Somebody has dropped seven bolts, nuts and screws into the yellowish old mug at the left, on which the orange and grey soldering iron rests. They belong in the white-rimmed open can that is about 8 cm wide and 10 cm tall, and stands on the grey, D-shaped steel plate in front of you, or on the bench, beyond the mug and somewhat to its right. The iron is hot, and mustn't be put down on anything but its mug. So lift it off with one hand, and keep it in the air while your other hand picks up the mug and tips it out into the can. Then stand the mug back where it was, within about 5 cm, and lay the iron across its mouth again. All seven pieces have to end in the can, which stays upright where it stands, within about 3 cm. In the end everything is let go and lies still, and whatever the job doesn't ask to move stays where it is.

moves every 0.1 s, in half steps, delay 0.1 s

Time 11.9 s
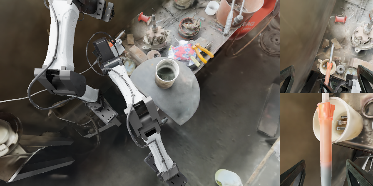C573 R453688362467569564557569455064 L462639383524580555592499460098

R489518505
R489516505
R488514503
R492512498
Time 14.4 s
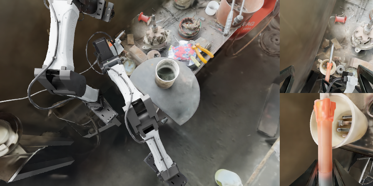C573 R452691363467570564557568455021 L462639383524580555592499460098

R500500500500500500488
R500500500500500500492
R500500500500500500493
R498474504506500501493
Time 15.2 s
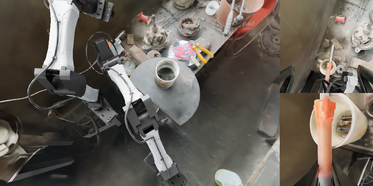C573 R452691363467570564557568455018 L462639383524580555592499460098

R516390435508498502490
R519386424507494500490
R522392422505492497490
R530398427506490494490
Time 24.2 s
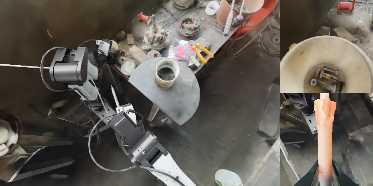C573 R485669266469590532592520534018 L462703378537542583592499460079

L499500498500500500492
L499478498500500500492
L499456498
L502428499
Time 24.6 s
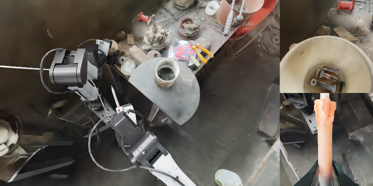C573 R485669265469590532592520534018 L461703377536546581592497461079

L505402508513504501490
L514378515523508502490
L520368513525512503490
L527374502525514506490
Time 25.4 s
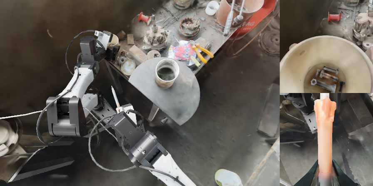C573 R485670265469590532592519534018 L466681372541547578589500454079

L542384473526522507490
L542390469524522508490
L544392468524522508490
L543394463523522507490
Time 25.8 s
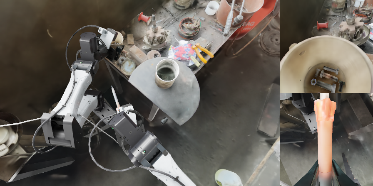C573 R485670265469590532592519534018 L475668366549546574581506442079

L543396459523522507490
L540398456523522507490
L541400453523524507490
L538402452522524505490
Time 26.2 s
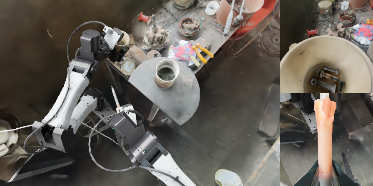C573 R485670265469590532592519534018 L481659359556546569574510433079

L539404449522524505490
L537406446522524505490
L535408443522524505490
L530410443522524505490
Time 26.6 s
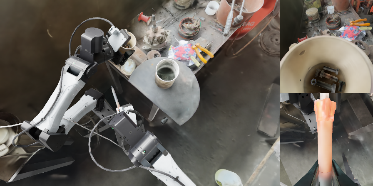C573 R485670265469590532592519534018 L489650350564547561562516423079

L530410443522524505490
L528410442524524504490
L528416442523524507490
L525422446523524509490
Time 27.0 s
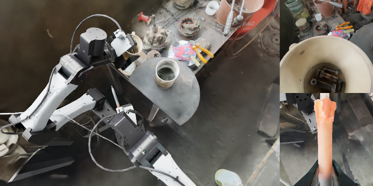C573 R485670265469590532592519534018 L496638337573546551545524414079

L525424449524524511490
L512440471520514506490
L500456493516504499490
L492472505512496497490
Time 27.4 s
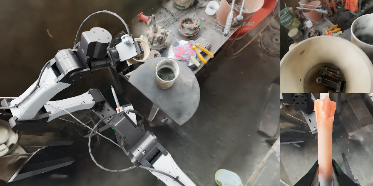C573 R485669265469590532592520534018 L500631330576547545533532411079

L492476503510498496490
L494476502508500497490
L494476499507500496490
L494478499507500496490
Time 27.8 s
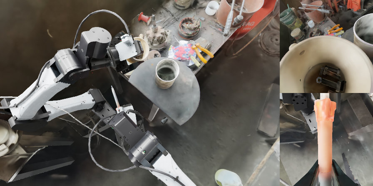C573 R485669265469590532592520534018 L500630330575546547534534412079

L497486499
L497490499
L499490498
L499490498
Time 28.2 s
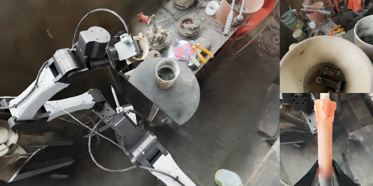C573 R485669265469590532592520534018 L499630331575546548534535413079

L499494498
hold
hold
hold
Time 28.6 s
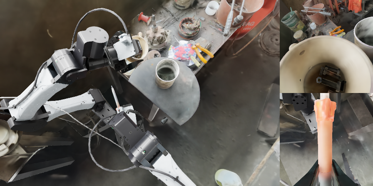C573 R485669265469590532592520534018 L499629330576545548534535413079

hold
L514484481507510507490
L527468464514520515490
L536462463522522524490
L538472478527518532490
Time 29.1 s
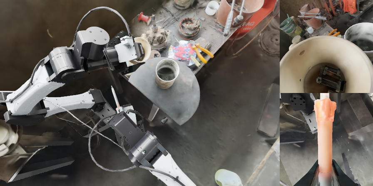C573 R485669265469590532592520534018 L503622324579544541523542412079

L538486497533510538490
L539490509539506539490
L534494516542502540490
L528496522543502539490
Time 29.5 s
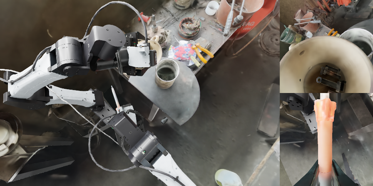C573 R485669265469590532592520534018 L511619321575552542505558419079

L523498526543500539490
L520504528544502540490
L518506529543502542490
L515508531543502542490
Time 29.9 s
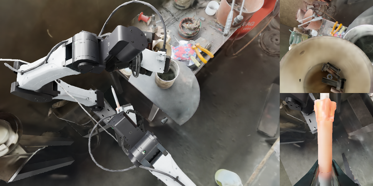C573 R485669265469590532592520534018 L516618323566555550490573432079

L512512530543504542490
L508516528542506544490
L506518525542508544490
L508516523542508544490
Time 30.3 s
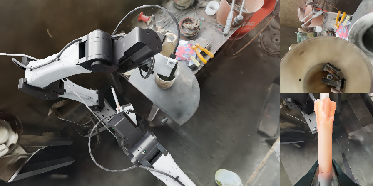C573 R485669265469590532592520534018 L519619326560557557475580446079

L506516517543510542490
L505514516542510540490
L503512512540510534490
L505514511538510530490
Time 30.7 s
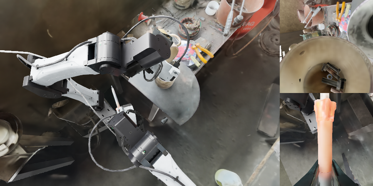C573 R485669265469590532592520534018 L521619327556555563458584464079

L503522508534506528490
L500528507530504528490
L495524508525502524490
L494522509522500519490
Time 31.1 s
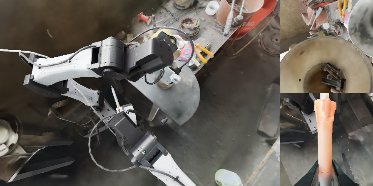C573 R485669265469590532592520534018 L524619326556549566449584481079

L494522509518498517490
L492522510517498515490
L491518508516496514490
L489520509514496515490
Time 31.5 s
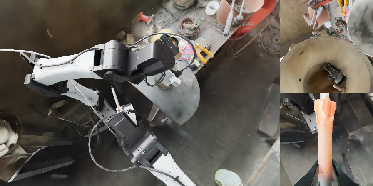C573 R485669265469590532592520534018 L525619326556547568446583487079

L488518507516496514490
L489518509515496512490
L490518506515496512490
L488516507515496512490
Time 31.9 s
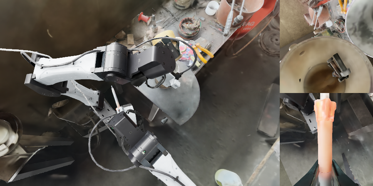C573 R485669265469590532592520534018 L525620325556545570443582492079

L488514507515496512490
L486514509515496512490
L488516507515494512490
L488516507516494511490
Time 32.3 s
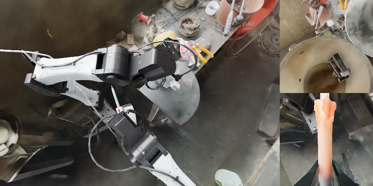C573 R485669265469590532592520534018 L525619325556543571442581496079

L489516509516494511490
L488516510515494512490
L486514509517494513490
L487512506517494513490
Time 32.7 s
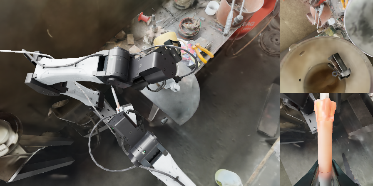C573 R485669265469590532592520534018 L526619324556541572440580501079

L487512506523494514490
L487512506526494515490
L487512506528492518490
L486510504532492520490
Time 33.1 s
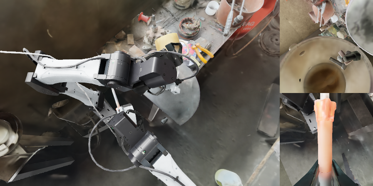C573 R485669265469590532592520534018 L527619323556536575438578508079

L485510507524490516490
L485516510517492515490
L487518513513492513490
L488520510509492511490
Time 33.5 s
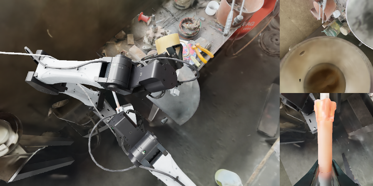C573 R485669265469590532592520534018 L526617322554531578437576514079

L488522510507492512490
L488522510506492510490
L491518508505494508490
L494512506503496505490
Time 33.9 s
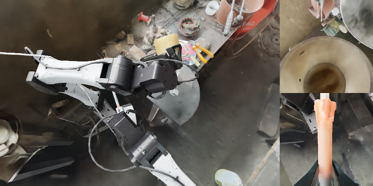C573 R485669265469590532592520534018 L526619323552531580434574514079

L495506503
L497504502
hold
hold
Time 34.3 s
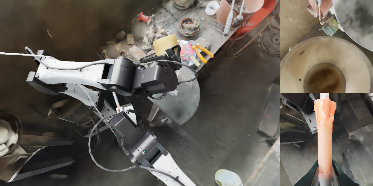C573 R485669265469590532592520534018 L525620324550531581432572514079

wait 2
L492486503492496484490
L486474504486494471490
L479466511481490458490
L476464518476488451490
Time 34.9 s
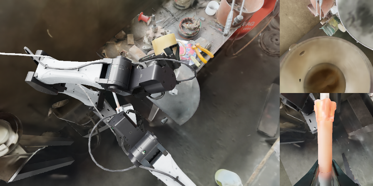C573 R485669265469590532592520534018 L524618324551530581437577511079

L472474534473486451490
L467486549471482454490
L463500557470484460490
L463506557468486461490
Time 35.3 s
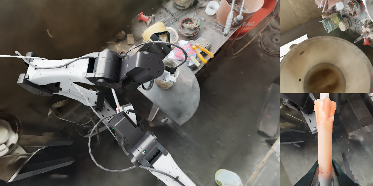C573 R485669265469590532592520534018 L515614332548527584459591494079

L461512555469490463490
L464514551472492463490
L463522547474492462490
L466528543475494464490
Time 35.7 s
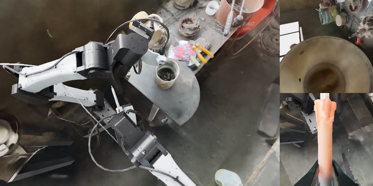C573 R485669265469590532592520534018 L506615342542529586476595480079

L468536539474494462490
L472542539474494459490
L477548536475494457490
L481554533475494457490
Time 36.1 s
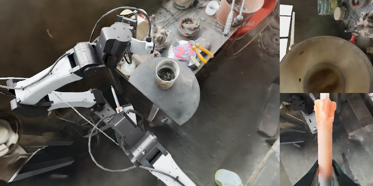C573 R485669265469590532592520534018 L494623352536531588499594467079

L483556532475496457490
L485558533477496456490
L487556532478496455490
L490558530478498455490
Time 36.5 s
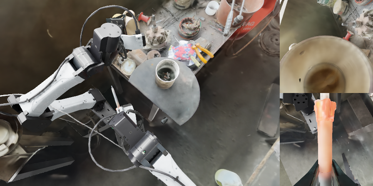C573 R485669265469590532592520534018 L487632359532533589519590460079

L489556531478498455490
L489556531478498455490
L489554531481498455490
L488552529483498454490
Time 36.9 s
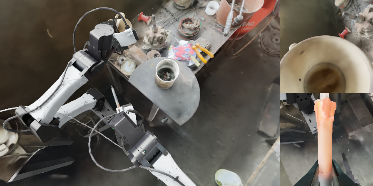C573 R485669265469590532592520534018 L479645366527536589544578455079

L486552530484498456490
L484550531484498456490
L484550531484500456490
L486552530485500457490
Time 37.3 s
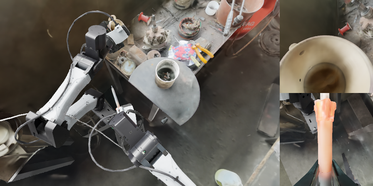C573 R485669265469590532592520534018 L472653371524537590561566456079

L486558530483502459490
L486562530482502457490
L485562526484502456490
L488564522486502455490
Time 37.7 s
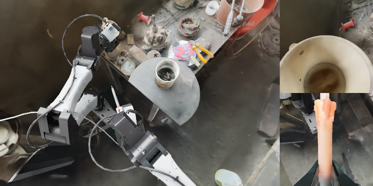C573 R485669265469590532592520534018 L463666378522540589577548459079

L494564516485504453490
L499570513483504451490
L508576505482504450490
L516578499481504448490
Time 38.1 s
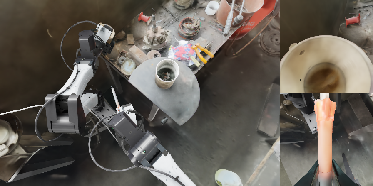C573 R485669265469590532592520534018 L458676381523541588587531462079

L525580491482506452490
L530576488484508456490
L529552489489510467490
L526546488489510476490
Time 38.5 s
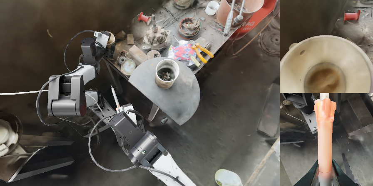C573 R485669265469590532592520534018 L459692380529543585593509464079

L522536491495510482490
L522536491495512484490
L521538489494512487490
L521522492497512488490
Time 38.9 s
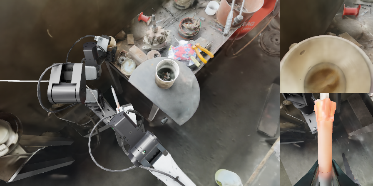C573 R485669265469590532592520534018 L459697379530543585594504465079

L519518493498512489490
L520514494499512491490
L517516494500512493490
L517518494500512493490
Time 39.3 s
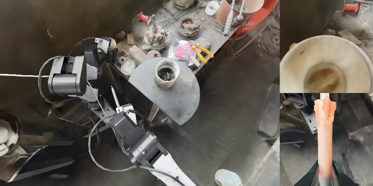C573 R485669265469590532592520534018 L460700379530543585594502465079

L517520494498512494490
L518520491498512494490
L519512493498512494490
L517508494498512494490
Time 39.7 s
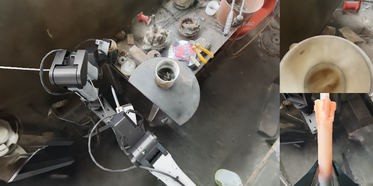C573 R485669265469590532592520534018 L460703379530543585594502465079

L518504495498512494490
L518504495498512494490
L518504495498512494490
L517504494498512494490
